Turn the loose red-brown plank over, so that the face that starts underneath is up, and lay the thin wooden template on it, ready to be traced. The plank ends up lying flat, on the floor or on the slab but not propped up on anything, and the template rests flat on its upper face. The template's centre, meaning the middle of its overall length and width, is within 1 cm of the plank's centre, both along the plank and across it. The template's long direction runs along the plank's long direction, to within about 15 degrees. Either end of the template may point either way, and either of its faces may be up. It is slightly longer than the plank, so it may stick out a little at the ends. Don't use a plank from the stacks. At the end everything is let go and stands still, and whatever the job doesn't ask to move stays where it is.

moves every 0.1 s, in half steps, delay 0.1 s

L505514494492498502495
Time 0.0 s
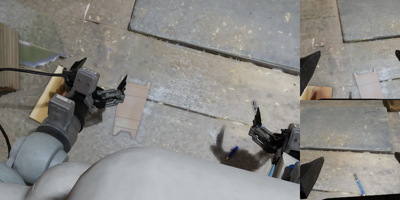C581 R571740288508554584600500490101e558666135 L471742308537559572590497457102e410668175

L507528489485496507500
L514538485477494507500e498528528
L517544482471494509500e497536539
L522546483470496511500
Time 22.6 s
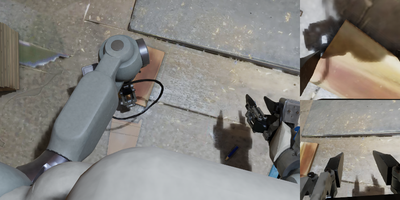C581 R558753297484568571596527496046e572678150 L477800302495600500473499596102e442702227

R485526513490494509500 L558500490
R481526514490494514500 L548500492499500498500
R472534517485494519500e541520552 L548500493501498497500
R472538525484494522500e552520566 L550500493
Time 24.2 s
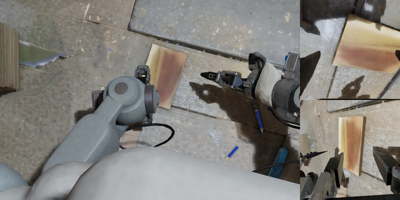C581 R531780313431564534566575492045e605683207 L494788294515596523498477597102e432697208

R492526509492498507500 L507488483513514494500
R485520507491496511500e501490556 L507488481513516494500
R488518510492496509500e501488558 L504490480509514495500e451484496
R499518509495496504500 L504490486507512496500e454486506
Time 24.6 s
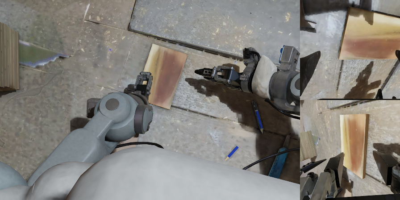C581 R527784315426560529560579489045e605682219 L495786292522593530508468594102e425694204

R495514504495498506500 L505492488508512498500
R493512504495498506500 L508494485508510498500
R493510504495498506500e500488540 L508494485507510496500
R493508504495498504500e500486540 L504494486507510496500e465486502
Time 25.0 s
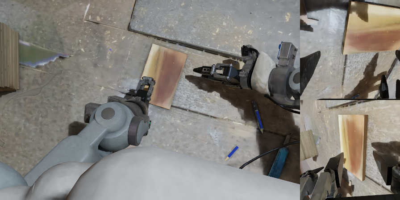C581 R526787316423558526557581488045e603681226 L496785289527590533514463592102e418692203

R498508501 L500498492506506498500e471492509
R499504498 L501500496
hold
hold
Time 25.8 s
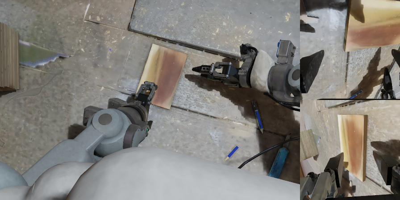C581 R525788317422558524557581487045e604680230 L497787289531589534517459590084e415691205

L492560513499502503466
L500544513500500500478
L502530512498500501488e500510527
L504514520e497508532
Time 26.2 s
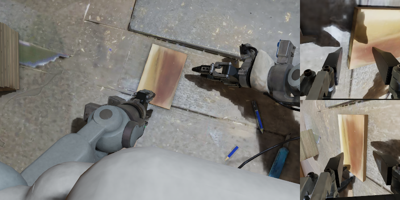C581 R525788317422558524557581487045e604680230 L496796291531589534518460590042e417693208

L504506526
L506504527
L508504527
L510500526
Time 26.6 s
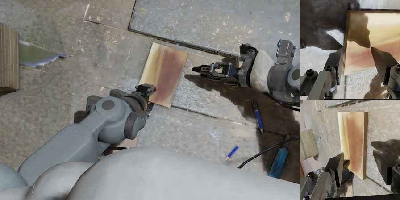C581 R525788317422558524557581487045e604680230 L497798296530589533519460590040e417694214

L507500515e494502523
L505500511e492502521
L502500514
L503500516
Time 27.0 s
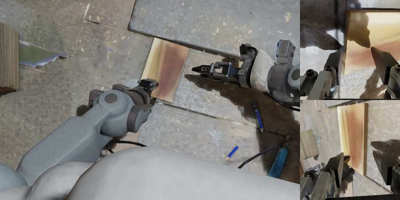C581 R525788317422558524557581487045e604680230 L498798299530589533519460590040e417695217

L503500516
L505498515
L506496513
L505496511e494500514
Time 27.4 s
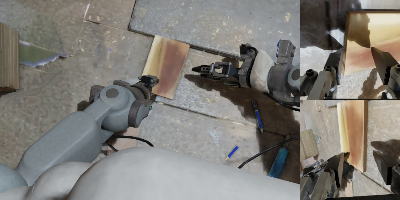C581 R525788317422558524557581487045e604680230 L499798301530590532519461590040e418696220

L504496511e492500513
L499496511
L497496511
L497498509
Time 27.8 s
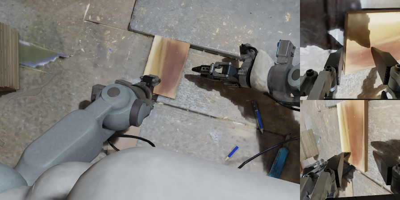C581 R525788317422558524557581487045e604680230 L500798301531590532519461590040e417696221

L497498509
L497496511
L497496511
L497498509
L497498509
L497496511
L497496511
L497498509
L497496511
L498494515
L498490515
L498486515
L498476515
L500470515
L502464518
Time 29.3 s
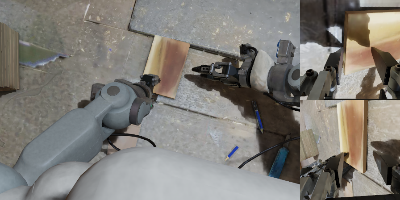C581 R525788317422558524557581487045e604680230 L499796301530590531519462591040e417696221

L500462519
L500460521
L499460523
L498472521
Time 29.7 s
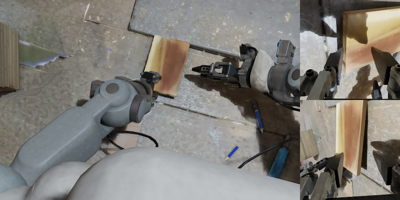C581 R525788317422558524557581487045e604680230 L500790302531590531519462591041e415695222

L498484520
L497492518
L495492518
L497494516
L497494516
L497494516
L497494516
L497494516
L497494516
L496494514
L496494514
L496494514
L496494514
L496494514
L496494514
L496496514
L496496514
L496496514
R489510505 L495498510
R480520508500502500500 L494500508
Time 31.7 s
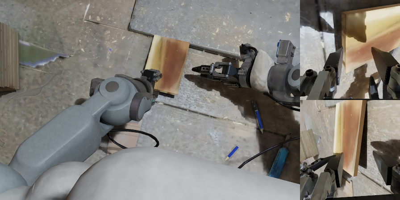C581 R525788317422558524557581487045e603680231 L500788302531590531519462590041e415695222

R468526512 L494500508
R468532512500504500500e475506533 L494500508
R469532509e477502534 L494500508
R479530507 L494500508
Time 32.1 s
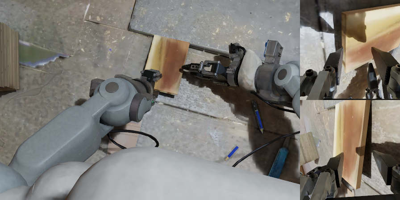C581 R518793319422557526555582486045e598682235 L500788302531590532519461590041e415695222

R476522512 L496500508
R471516513 L496500508
R470508511 L496500508
R473504508e492494521 L496500508
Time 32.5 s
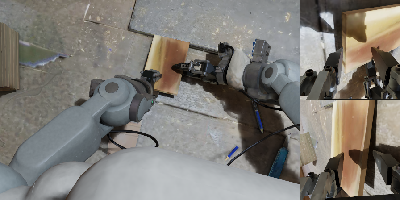C581 R512797321422557525556582486045e593684239 L500788302531590532519461590041e415695222

R480502508e498490521 L496500508
R485502505 L496500508
R493492504503500503500 L496500508
R497482503504502507500 L497500505
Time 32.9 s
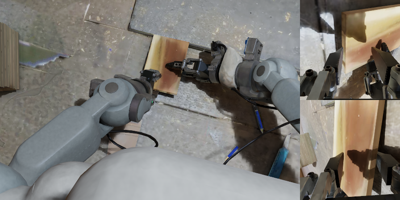C581 R508797322422558526556582486045e591683242 L500788303531590532519461590041e415695222

R497480503504502511500 L499500503
R493478504504500513500e503490516 L501500502
R493480504504500511500e500488521
R494488502502498506500
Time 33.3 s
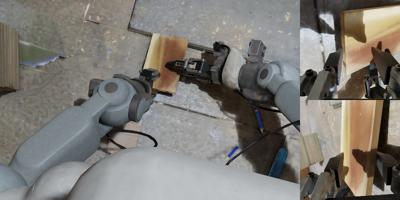C581 R508794322419551528550586487045e592683243 L499788303530589533519461590041e415695222

R495486504502500508500 L504500499
R494482506504500511500 L504502499
R493486504502500508500
R495492504 L504500499
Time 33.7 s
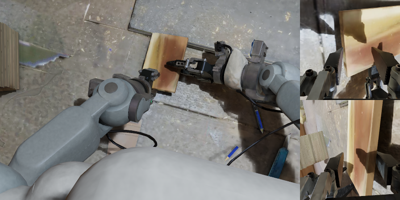C581 R508792322416547528546588489046e591682244 L499789303530589533519460590041e415695222

R495494504 L506498498
R497494503 L506498498
R497494503 L506498498
R497494503 L506498498
R497494503 L506498498
R497494505 L504498499
R497496505 L504500499
R497496503 L504500499
R497496503 L504500499
R497496503
R497496503
R497496503
R497498503
hold
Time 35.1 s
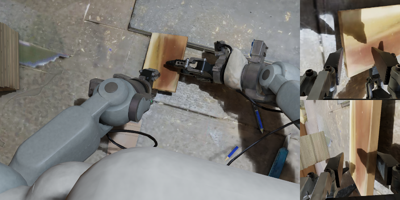C581 R507791322416546528545589489046e591682244 L499789303530589533519461590041e415695222

hold
hold
hold
R501498502500500500460 L498504492
R500498500500500500460 L496508487
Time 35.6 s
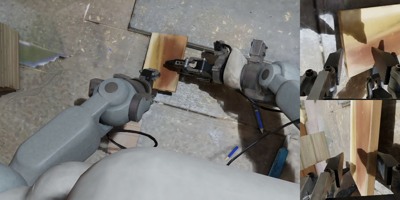C581 R507791322416546528545589489041e591682244 L499789303530589533519460590041e415695221

R500500500500500500464 L491510471
R503504497500500500484 L486510456
R505504496500500500490 L476500436
R505506496499500498490e504490511 L467490427
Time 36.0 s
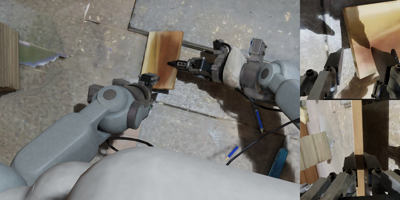C581 R506790323415545528544589489011e591682245 L498789300531589535518459589040e413694218

R505506496499500498490e505488515 L475492447
R506488494 L480492456497508503500e479482473
R506470494 L478488455498514507500e473478479
R512450486 L476492449497524509500
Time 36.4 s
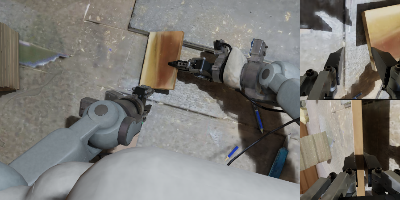C581 R507789323416546528545589489011e594679246 L494786292531589534522459589040e408690213

R517436480499498498490 L484494457497534511500
R510454484 L489500472499522509500
R511454480510492499490 L492500475498520507500
R523452468519488494490e555454487 L488500468497526509500
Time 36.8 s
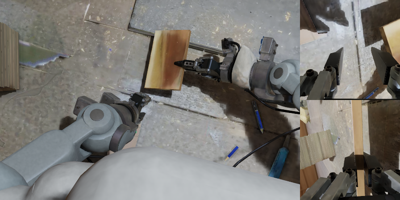C581 R510779320416547528546588491011e605673242 L492784287531591528539461583040e402687216

R533458471517490493490e553452488 L484500476497522509500
R525462467519486494490 L487500473497526509500
R524460461525482494490 L484500467498532513500
R523478474542474487490 L482498468498536515500
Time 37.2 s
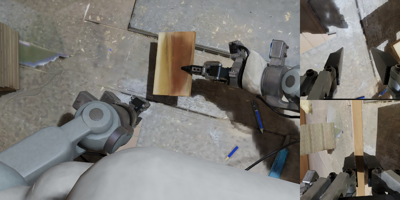C581 R515770315416546527550586508011e613666239 L490783284530593522556464575040e398685221

R508492491558466484490 L483498465496536514500
R497496497576456481490 L480500469498536513500e486492523
R501502497587450475490 L480502469498536513500e489492520
R504502499590448474490e502498499 L479502465496534514500
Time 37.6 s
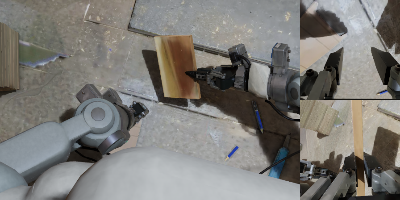C581 R515765312414545525550562560011e616662239 L487782280527595515576470558040e394684227

R502502499592448473490e501502496 L478502469498536515500
R503500503591450476490 L478504469498536515500
R504502499591448476490 L477504467498536513500
R504500501593448475490 L474504470498536513500
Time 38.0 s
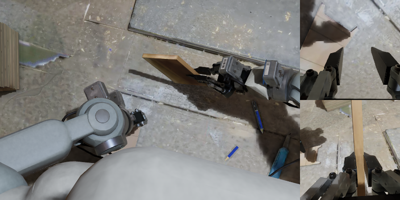C581 R513763309414545521522497597011e616661240 L485782276521597509590477536040e393683233

R503500501592448478490e501506489 L474504470498534515500
R503498501592448478490e501512483 L475506472498534515500
R504498505595450477490 L476506470498536515500
R505496503588452479490 L471508473498536515500
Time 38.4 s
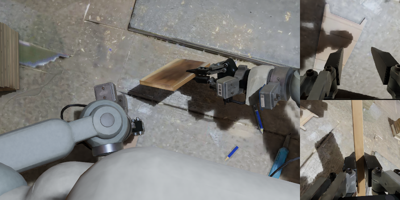C581 R512765305414548518482438576011e616662240 L482782272514599504598485512040e393682238

R500494500580454481490 L473508473498536515500
R497512499559466488490 L472508477498532515500
R500530500539480492490 L474508477498528513500
R504558499529486491490 L477508480499522511500
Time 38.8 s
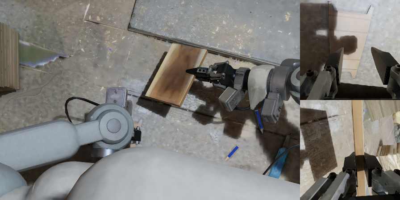C581 R512768304415549518457414529011e615663240 L479782269507600502599494488040e393682242

R507566496523488493490 L480508483499516509500
R507558496517490495490 L481506487498510507500
R510548497508496498490 L485506492499504504500
R510540499 L487504492
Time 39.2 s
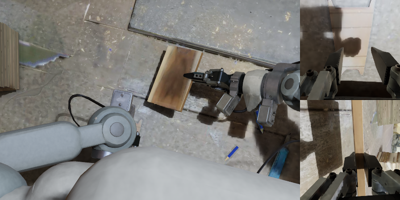C581 R512779303415549519452413512011e609668243 L478783268504600501598497478040e394682244

R507534496 L487504492
R507528496 L487504492e495492518
R505522496 L487504492e496492520
R503516497 L487504493
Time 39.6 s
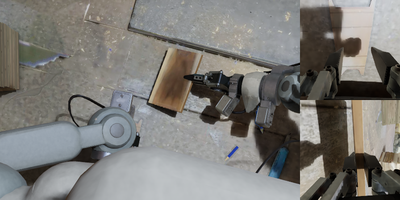C581 R513785303415549519452413512011e604672245 L478783268503600501598497478040e393682246

R505514494 L489504491
R505516494 L489504491
R503518495 L489504491
R503516495 L489504493
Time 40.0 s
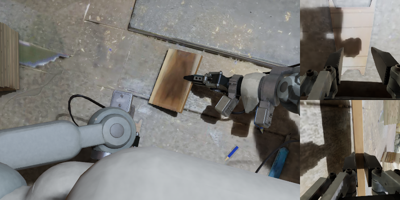C581 R513787303415550519452413512011e602673245 L478783268503600501598497478040e393681247

R505508494 L492502496e497496511
R505504496 L495502497e500496513
R503502497
R503502495
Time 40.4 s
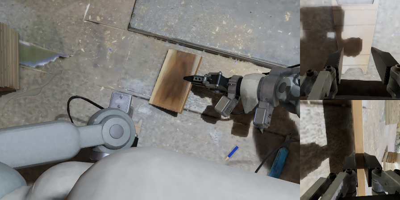C581 R513789303415550519452413512011e601674245 L477783267502600501598498478040e393681248

R503500495
R503500495
R503500495
R503502495
R503502495
R503502495
R501500496
R501500496
R501502496
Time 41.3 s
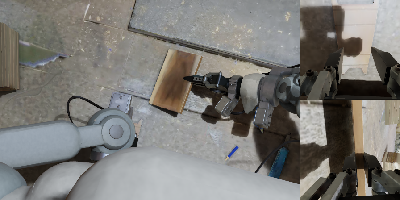C581 R513789303415549519452413512011e601674245 L476783267502600501598498478040e393681248

R503502497
R503502497
R503502497499500498540 L499506498500500500540
R501504497499500498540 L499514496500500500540
R500502500499500498540 L498522494500500500540
